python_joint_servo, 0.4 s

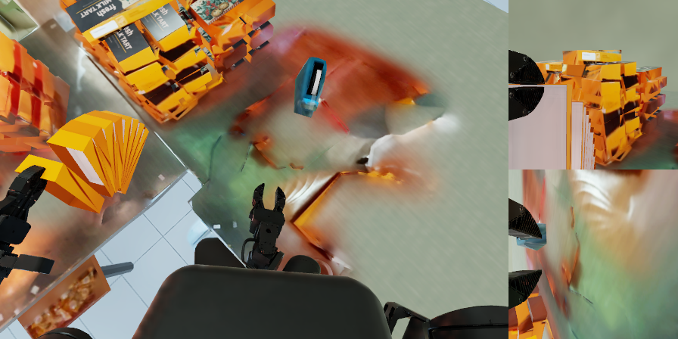R joints 13 -19 54 -107 145 -1 66, 294 -49 127, 76 -13 -63, 24 97 9, 37. L joints 73 49 44 -105 -40 -27 25, 310 481 344, 94 -26 -22, -21 7 -98, 2. Camera 150 1 973, 24 -1 -97, -2 -100 0
right.servo_j([0.229, -0.340, 0.946, -1.866, 2.525, -0.015, 1.153])
right.gripper.move(0.037)
left.servo_j([1.282, 0.847, 0.769, -1.841, -0.696, -0.464, 0.439])
left.gripper.move(0.002)

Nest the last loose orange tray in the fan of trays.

left.servo_j([1.237, 0.880, 0.711, -1.828, -0.698, -0.422, 0.437])
left.gripper.move(0.000)
